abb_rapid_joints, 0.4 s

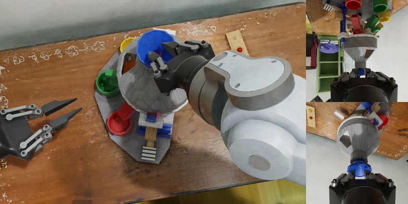R joints 56 51 -88 115 -44 25 -35, 526 -3 302, 55 37 -75, -55 84 1, 23. L joints 27 -4 35 -113 111 15 -29, 444 142 255, 50 -85 -17, 86 50 1, 18. Camera 308 -7 864, 23 2 -97, 0 -100 -2
T_ROB_R: MoveAbsJ [55.8,50.7,-87.9,115.1,-43.7,24.8,-34.9], vmax, fine, tool0;
T_ROB_R: g_MoveTo 22.7;
T_ROB_L: MoveAbsJ [27.4,-4.0,35.3,-113.1,110.5,15.3,-28.7], vmax, fine, tool0;
T_ROB_L: g_MoveTo 17.8;

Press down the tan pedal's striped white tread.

T_ROB_R: MoveAbsJ [59.3,44.8,-87.2,113.6,-49.8,35.6,-24.9], vmax, fine, tool0;
T_ROB_R: g_MoveTo 32.2;
T_ROB_L: MoveAbsJ [25.6,-9.2,35.3,-114.8,118.8,3.2,-26.9], vmax, fine, tool0;
T_ROB_L: g_MoveTo 0.0;
